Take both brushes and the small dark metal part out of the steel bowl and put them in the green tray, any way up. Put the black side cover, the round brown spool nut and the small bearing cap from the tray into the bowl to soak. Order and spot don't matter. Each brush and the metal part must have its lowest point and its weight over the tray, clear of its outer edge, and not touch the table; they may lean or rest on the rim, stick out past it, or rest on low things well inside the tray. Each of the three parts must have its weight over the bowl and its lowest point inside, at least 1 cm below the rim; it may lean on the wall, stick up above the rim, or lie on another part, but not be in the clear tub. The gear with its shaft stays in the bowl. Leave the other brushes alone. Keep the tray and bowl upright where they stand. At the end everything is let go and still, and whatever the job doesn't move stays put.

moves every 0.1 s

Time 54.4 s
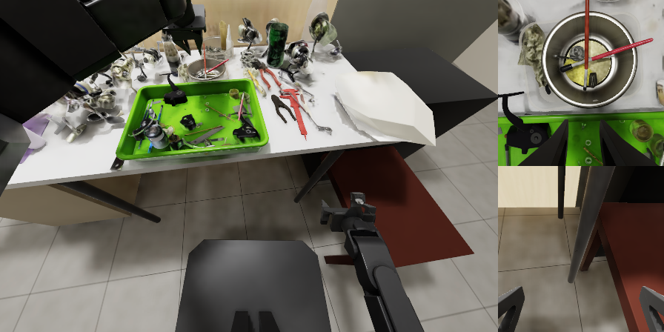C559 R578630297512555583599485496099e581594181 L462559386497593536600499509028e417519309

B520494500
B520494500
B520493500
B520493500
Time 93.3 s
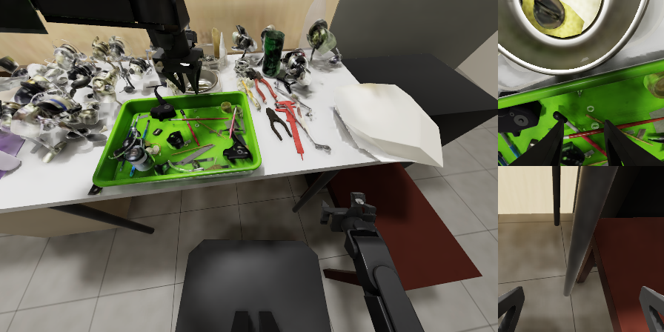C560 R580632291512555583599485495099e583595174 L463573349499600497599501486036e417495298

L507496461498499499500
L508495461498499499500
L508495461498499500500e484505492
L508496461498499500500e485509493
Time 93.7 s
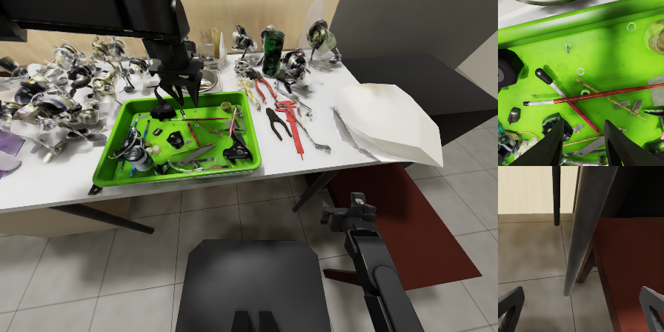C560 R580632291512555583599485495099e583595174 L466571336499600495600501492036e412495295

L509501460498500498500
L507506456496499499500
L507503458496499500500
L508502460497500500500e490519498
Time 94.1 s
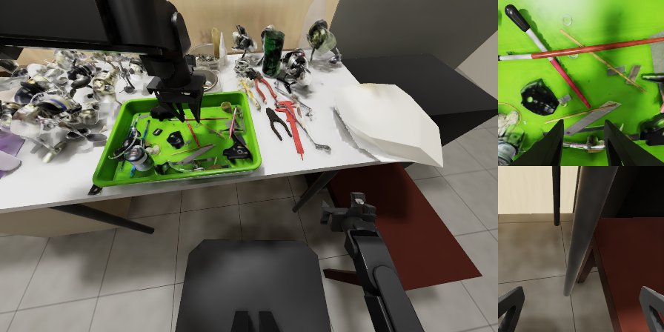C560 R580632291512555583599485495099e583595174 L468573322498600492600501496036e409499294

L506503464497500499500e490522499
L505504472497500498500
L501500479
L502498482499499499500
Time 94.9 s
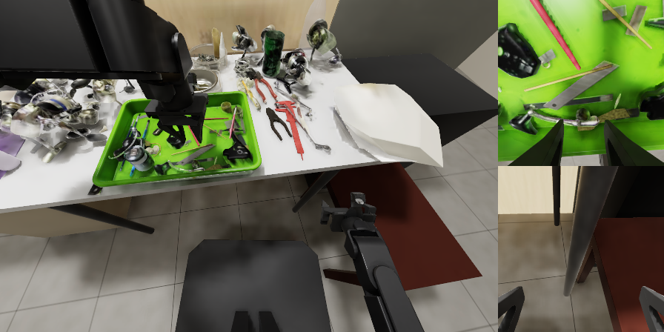C560 R580632291512555583599485495099e583595174 L471574308500599489600500499036e407508295

L500500489e498509500
L501501489
L501502488499500500500
L500500489
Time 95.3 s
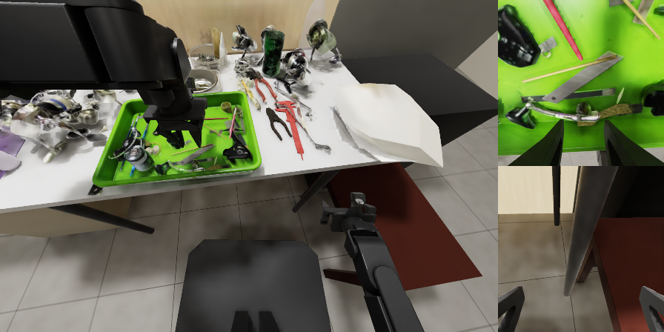C560 R580632291512555583599485495099e583595174 L471575305500599488600501501036e407510295

L500499493
L500499495
L500500496
L500500496
L499500496
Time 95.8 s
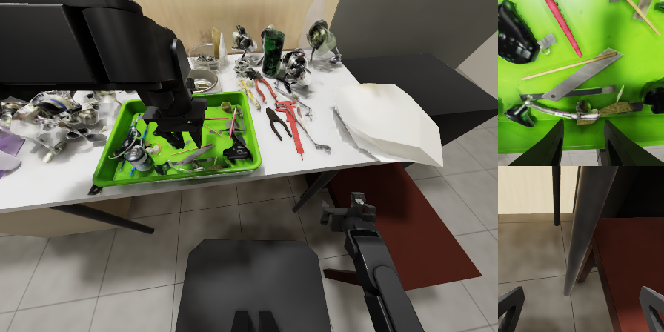C560 R580632291512555583599485495099e583595174 L471575304500599488600500501036e407511295

L500499496
L499499498
hold
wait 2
L500505499
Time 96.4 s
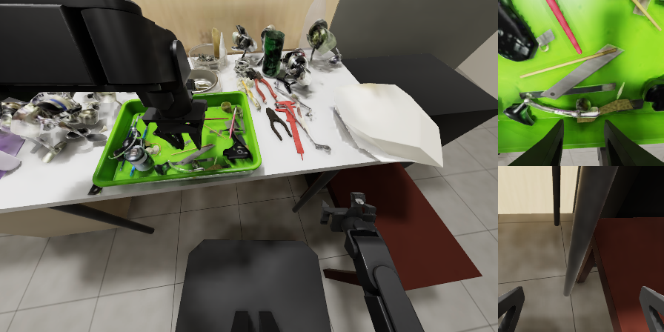C560 R580632291512555583599485495099e583595174 L471575304500599488600500500036e407511295

L500512498
L500519496
L500519495
L501515497
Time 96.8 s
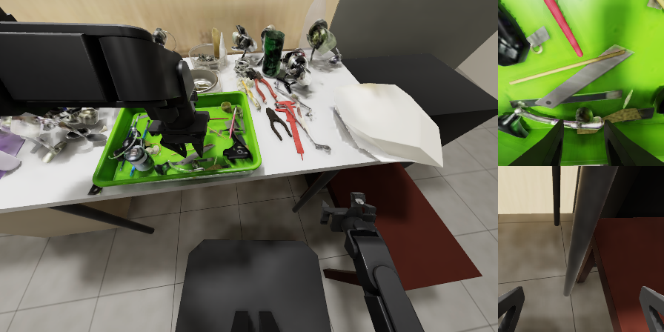C560 R580632291512555583599485495099e583595174 L471581302499599486600501500036e407516296

L501511499
L501509499
L500508499
L500508498
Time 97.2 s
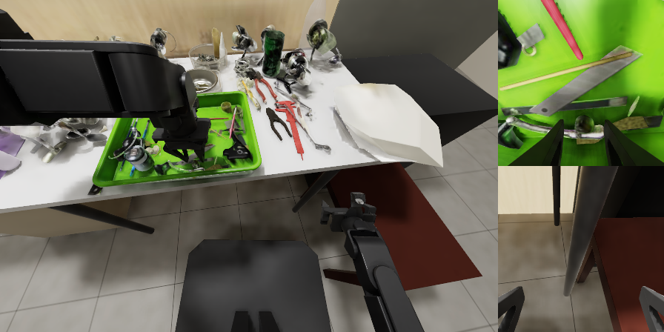C560 R580632291512555583599485495099e583595174 L471585301499599486600501500036e407520296

L500506498
L501506498
L501506498
L501505498
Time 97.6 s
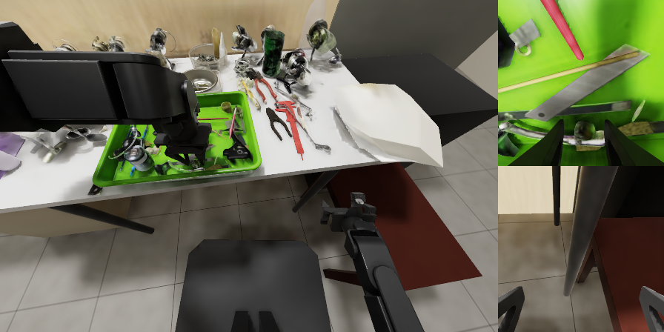C560 R580632291512555583599485495099e583595174 L471587300499599487600501500036e407522296

L500502499
hold
hold
hold
L500500500500500499495
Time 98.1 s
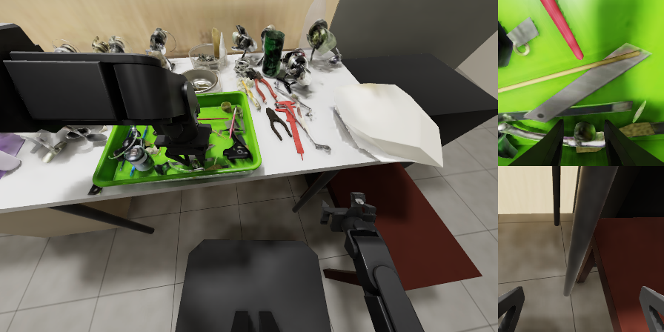C560 R580632291512555583599485495099e583595174 L471587300500599487600500500035e407522296

L500500500500500499495
L501500500500500500490
L500501500500500500490
L500500500500500500490
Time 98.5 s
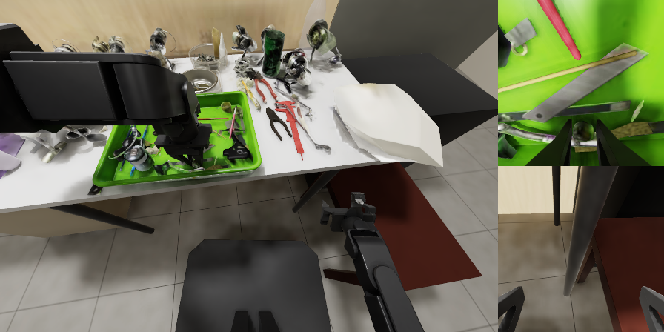C560 R580632291512555583599485495099e583595174 L471587300500599487600500500020e407522295

L500500500499500500490
L500500500500500500491
L499500501500500500492
L500500500500500500495
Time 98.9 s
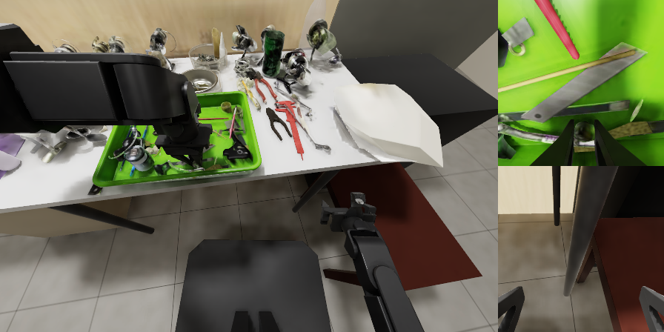C560 R580632291512555583599485495099e583595174 L472587300500599487600500500018e407522295

L500500500500500501495
L500500500500500500505
hold
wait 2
L500495502
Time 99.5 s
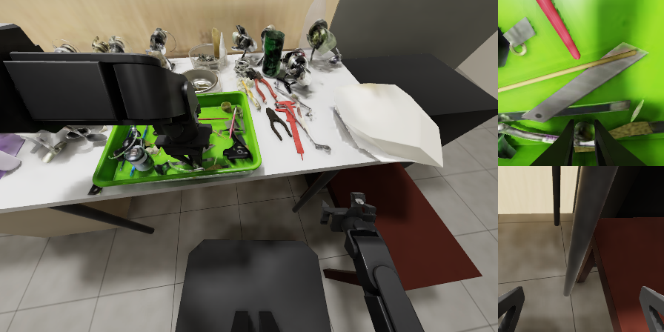C560 R580632291512555583599485495099e583595174 L472587300500599487600500500018e407522295

L500490504
L500476511
L499463518
L497458536504501500500
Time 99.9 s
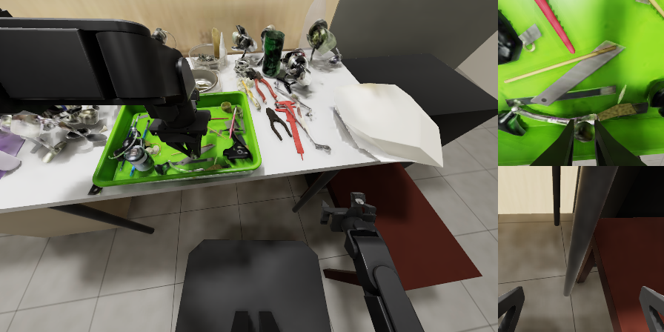C560 R580632291512555583599485495099e583595174 L473578303501599486600498496018e407513295

L495461545504503501500
L492473549505503501500
L492485547506504501500
L491493541504504501500
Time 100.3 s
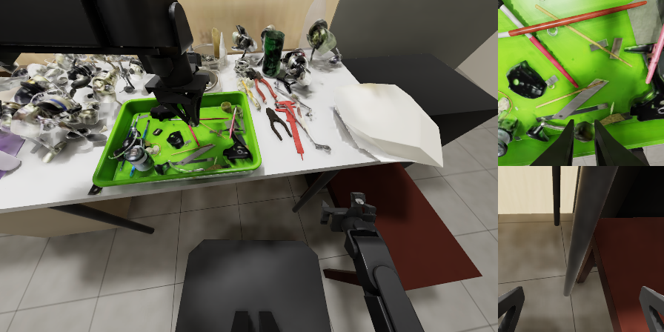C560 R580632291512555583599485495099e583595174 L471569319501599490599498487018e408500294

L493495528
L495493531504501500500
L496496536504506500500
L493496543504505501500e512486504
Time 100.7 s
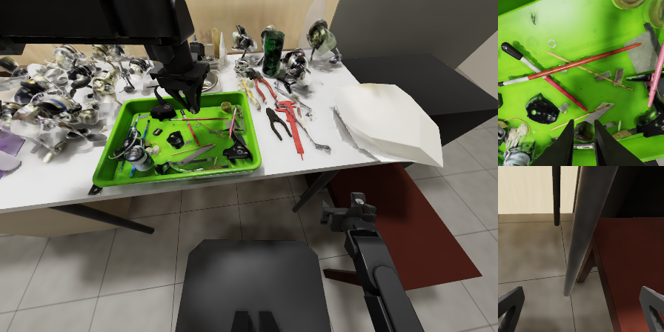C560 R580632291512555583599485495099e583595174 L470569330501600493598497478018e409498294

L494495531504501501500e511483503
L495493531504501501500
L496495535503506500500
L493497544505505500500
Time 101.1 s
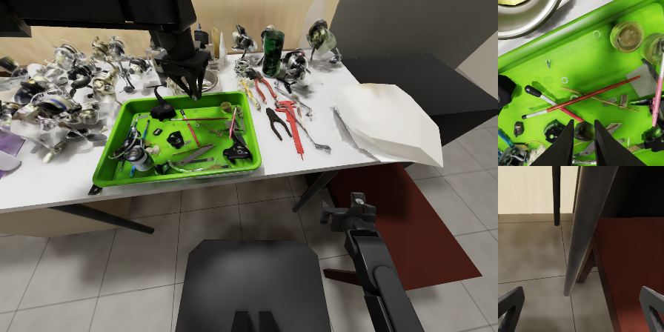C560 R580632291512555583599485495099e583595174 L470568342502600497595497470018e413495296

L493498531503501500500
L493499529502501501500e513494506
L495501533503506501500e517495508
L494499541504505501500
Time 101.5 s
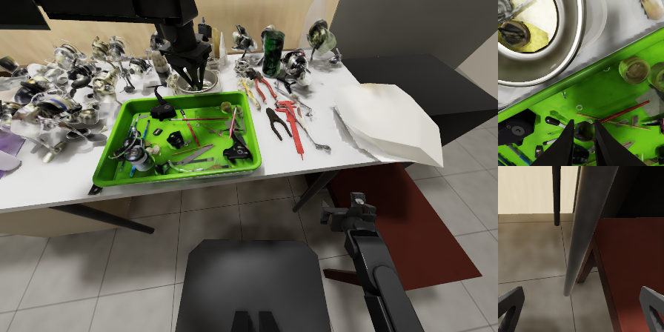C560 R580632291512555583599485495099e583595174 L469569354502600500592498462018e418495299

L493494531504501500500
L492499531503501500500
L494505534503506500500
L494509541504505500500
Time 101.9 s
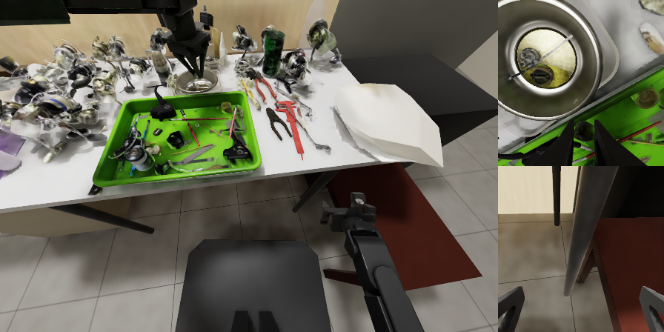C560 R580632291512555583599485495099e583595174 L467569366504600504589499454018e423496301

L494506527
L493513521502499500500e515506508
L495519517e515510508
L496524515500500502500
